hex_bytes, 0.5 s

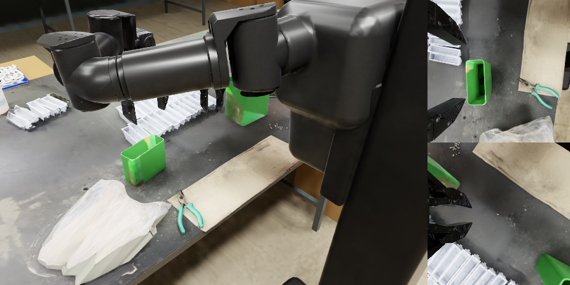R -6 622 1082, -1 100 4, -99 -2 14, 30. L -196 547 884, 0 100 0, -64 0 -77, 103. Camera 740, 0 58 81, 100 0 0

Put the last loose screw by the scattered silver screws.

9C17DEAD48238249F2B2A800800800800800800012
